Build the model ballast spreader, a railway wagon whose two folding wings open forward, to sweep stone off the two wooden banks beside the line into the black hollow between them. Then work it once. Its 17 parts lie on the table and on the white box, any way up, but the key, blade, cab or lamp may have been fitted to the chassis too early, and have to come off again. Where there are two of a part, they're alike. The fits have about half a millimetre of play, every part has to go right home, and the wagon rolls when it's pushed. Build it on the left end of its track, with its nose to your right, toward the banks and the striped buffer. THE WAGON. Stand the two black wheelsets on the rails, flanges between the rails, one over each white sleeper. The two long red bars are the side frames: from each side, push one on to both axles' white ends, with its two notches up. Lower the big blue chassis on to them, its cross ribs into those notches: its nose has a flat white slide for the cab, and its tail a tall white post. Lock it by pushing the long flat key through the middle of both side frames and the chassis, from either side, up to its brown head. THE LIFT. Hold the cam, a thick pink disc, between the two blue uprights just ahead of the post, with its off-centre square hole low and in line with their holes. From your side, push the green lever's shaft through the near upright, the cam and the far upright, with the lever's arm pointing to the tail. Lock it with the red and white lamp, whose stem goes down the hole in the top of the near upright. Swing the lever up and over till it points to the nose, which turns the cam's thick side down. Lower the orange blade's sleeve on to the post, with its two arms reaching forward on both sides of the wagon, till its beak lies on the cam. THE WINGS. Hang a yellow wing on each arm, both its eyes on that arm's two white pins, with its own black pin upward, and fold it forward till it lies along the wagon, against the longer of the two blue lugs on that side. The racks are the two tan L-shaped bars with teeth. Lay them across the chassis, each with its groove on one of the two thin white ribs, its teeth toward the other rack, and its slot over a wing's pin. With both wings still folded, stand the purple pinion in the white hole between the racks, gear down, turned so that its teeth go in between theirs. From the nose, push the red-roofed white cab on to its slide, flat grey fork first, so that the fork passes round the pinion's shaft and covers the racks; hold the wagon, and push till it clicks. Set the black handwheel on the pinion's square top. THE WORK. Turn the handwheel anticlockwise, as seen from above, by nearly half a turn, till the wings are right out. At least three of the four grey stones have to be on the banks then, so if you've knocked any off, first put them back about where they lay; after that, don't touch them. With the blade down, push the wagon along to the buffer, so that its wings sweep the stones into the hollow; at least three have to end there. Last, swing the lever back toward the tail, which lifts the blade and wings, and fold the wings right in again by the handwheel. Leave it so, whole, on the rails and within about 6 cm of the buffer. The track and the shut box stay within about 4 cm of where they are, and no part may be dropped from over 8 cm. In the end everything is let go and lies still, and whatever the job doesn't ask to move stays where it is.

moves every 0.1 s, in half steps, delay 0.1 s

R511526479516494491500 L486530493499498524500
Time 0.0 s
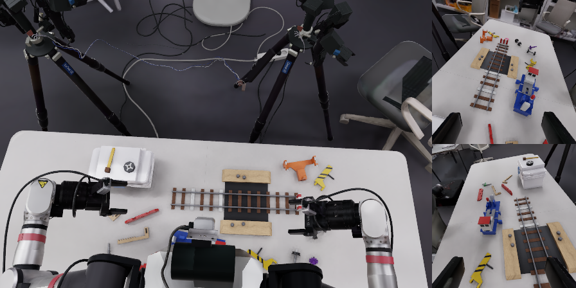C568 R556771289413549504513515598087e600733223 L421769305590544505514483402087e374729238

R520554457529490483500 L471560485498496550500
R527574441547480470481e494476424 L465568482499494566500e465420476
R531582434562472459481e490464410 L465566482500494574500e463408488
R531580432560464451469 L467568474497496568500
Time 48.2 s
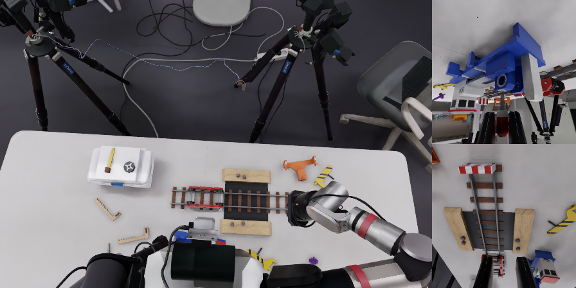C568 R561796299476597508493506400023e610700252 L461814271558571540444499583012e383733211

L501486484468500496490
L502474468435500491490
L494476466428508500490
L486490461426514510490
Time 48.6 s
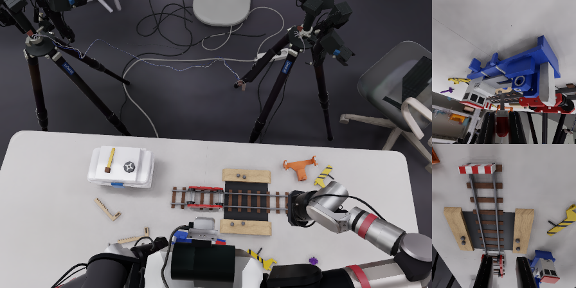C568 R561796299476597508493506400023e610700252 L461812265560578516444527578012e378731222

L470502465431516523490
L456510470436516535490
L441518479444516547490
L433524487451516555490
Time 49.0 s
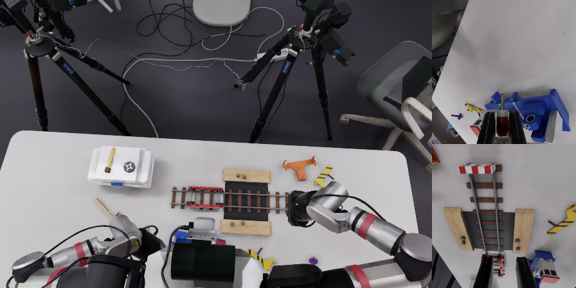C568 R561796299476597508493506400023e610700252 L453813257542585467442553562012e377733245

L424534500461512564490
L418540510470508572490e557526597
L415548520480504577490e562500623
L409554531488502581490
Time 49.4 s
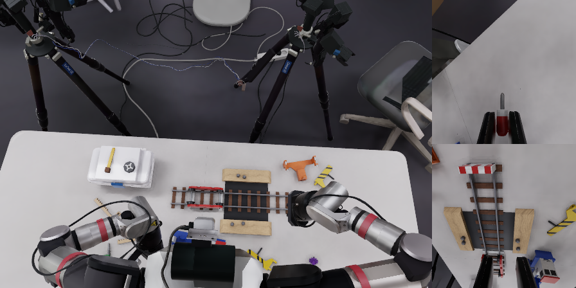C568 R561796299476597508493506400023e610700252 L436820256497581441422535552012e388740263

L425560532495500566490
L445564529500498550490
L475538515499498524490
L494510504
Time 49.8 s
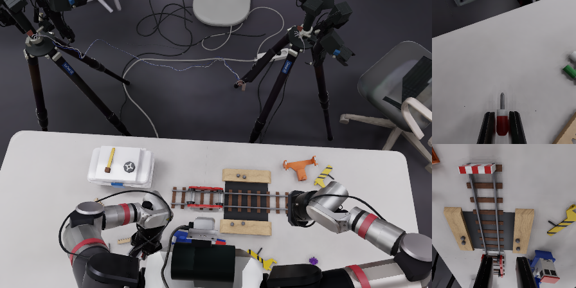C568 R561796299476597508493506400023e610700252 L423832262465571438414501551012e402742279

hold
hold
hold
L500510500
L500520500
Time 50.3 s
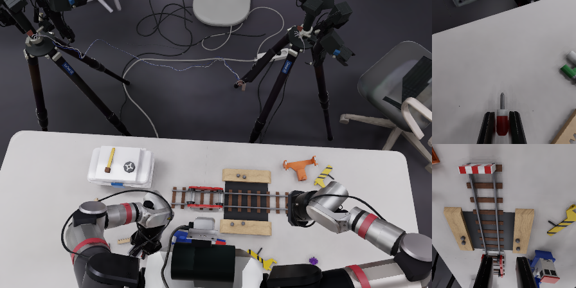C568 R561796299476597508493506400023e610700252 L422833262464570438414500550012e404743279

L500524500
L498524498e523498517
L498520498e523494523
L496514504500502504490
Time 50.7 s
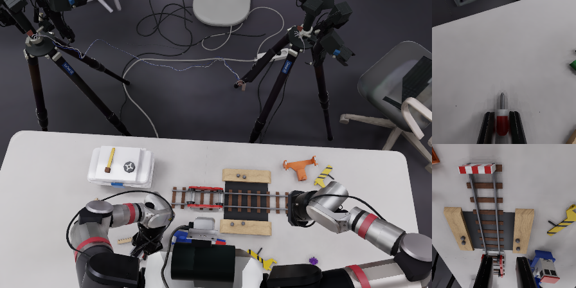C568 R561796299476597508493506400023e610700252 L422838261465570438413501550012e407744280

L500506502
hold
hold
hold
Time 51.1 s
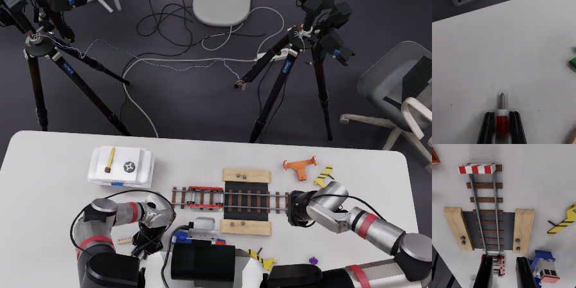C568 R561796299476597508493506400023e610700252 L422839262463569438414499551012e410744282

hold
L498500500500500500517
L498500500500500500517
L500500500500500500513
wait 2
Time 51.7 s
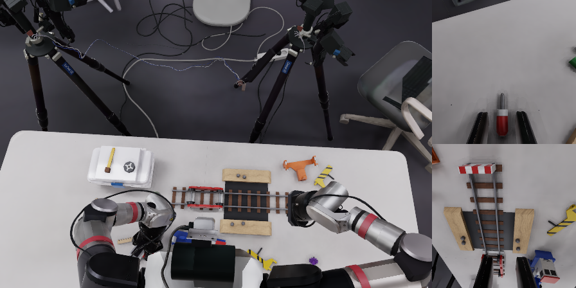C568 R561796299476597508493506400023e610700252 L422839262463569438414499551027e410744282

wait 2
L504494506
L507486514
L513476523
L517470529e508468536
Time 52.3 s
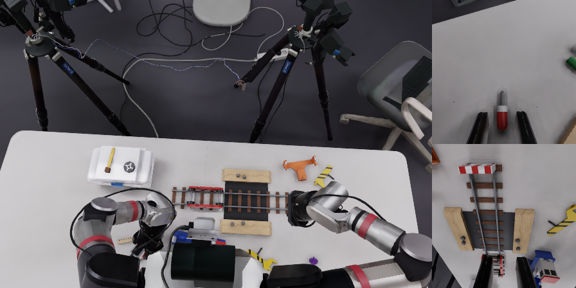C568 R561796299476597508493506400023e610700252 L423837263463569438414499551027e409742283

L521444521503508486500e478440545
L515420513507520476500
L524396505512536459525
L534384508517550447525
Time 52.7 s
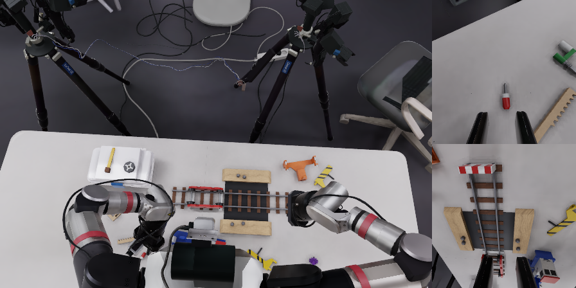C568 R561796299476597508493506400023e610700252 L427823267467576444420509559033e404731290

L565404513521562443535e465410526
L591430515523568443523e499436530
L611464517527574449525
L623490520532574454515
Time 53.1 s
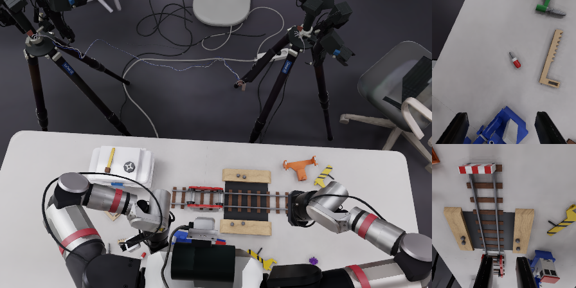C568 R561796299476597508493506400023e610700252 L442806270481594470462521590075e398717295

L627514514528570465508
L619532514529564473500
L571562509519542483500
L524582501512522491500
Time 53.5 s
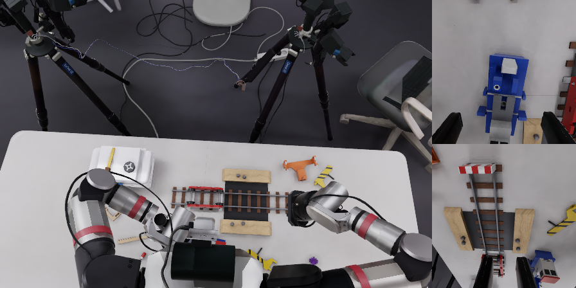C568 R561796299476597508493506400023e610700252 L466811274497600497513503599086e411723299

L500554496504508498500
L500516494
hold
hold
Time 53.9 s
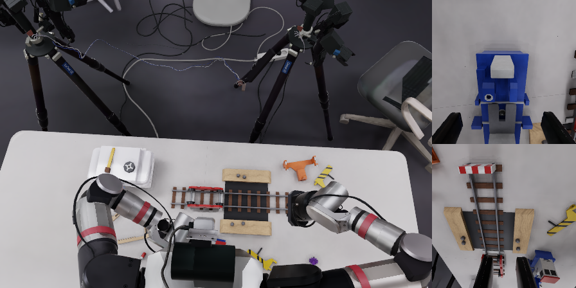C568 R561796299476597508493506400023e610700252 L468819274499600500519500598086e414728297

hold
L502522498
L502544498
L498554496
L498554498e492544466
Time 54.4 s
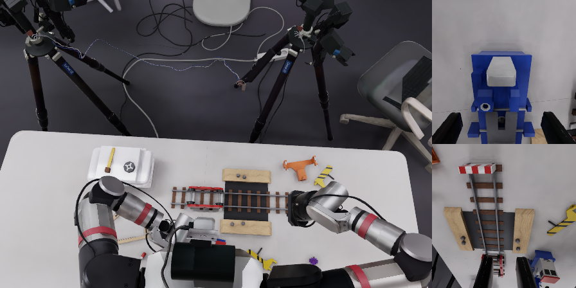C568 R561796299476597508493506400023e610700252 L468825274500600500519500598086e415731295

L498544498e488544463
L500536496
L502522500
L502510498
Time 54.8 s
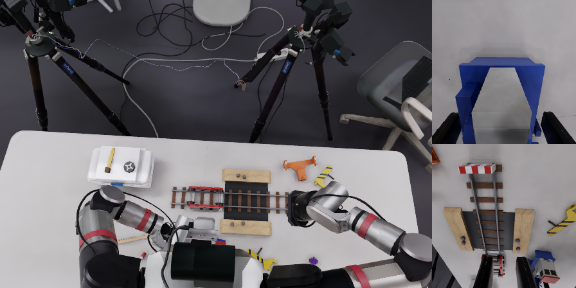C568 R561796299476597508493506400023e610700252 L468834274500600500519500598086e414738290

L502504498500500500460e493512488
L502502498500500500460e493510488
L500500500500500500460
L500500500500500500460
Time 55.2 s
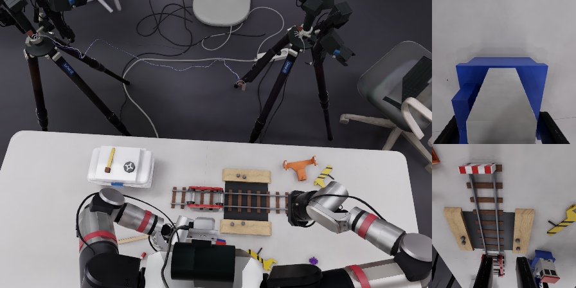C568 R561796299476597508493506400023e610700252 L468834274500600500519500598076e413739289

L500500500500500500460
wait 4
L500490500
L500478500
L502464500
